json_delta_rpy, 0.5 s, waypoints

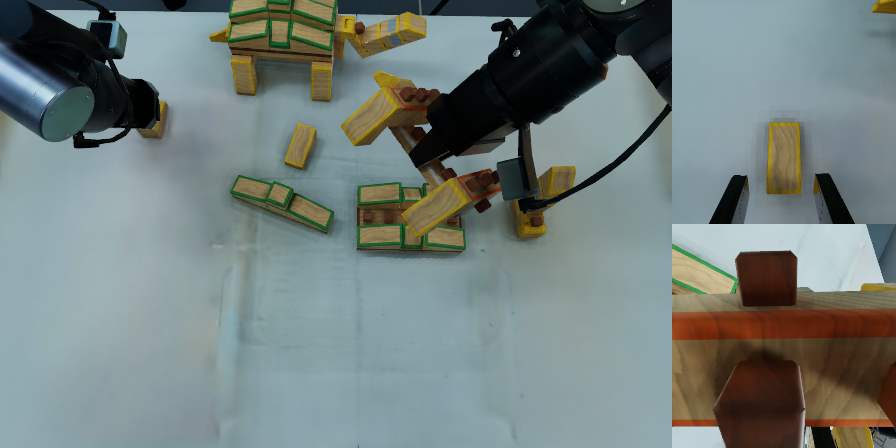R 384 -115 161, -26 58 -77, -40 66 63, 31. L 497 305 66, 42 -1 -91, -2 -100 0, 47. Camera 154 0 623, 29 0 -96, 2 -100 1

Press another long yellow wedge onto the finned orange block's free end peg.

{"right": {"position": {"x": -0.1, "y": 0.2, "z": 0.1}, "rotation": {"roll": -0.1, "pitch": 0.0, "yaw": 0.0}, "grip": 0.00}, "left": {"position": {"x": 11.7, "y": -3.4, "z": -47.8}, "rotation": {"roll": 0.0, "pitch": 0.0, "yaw": -1.1}, "grip": 1.00}}
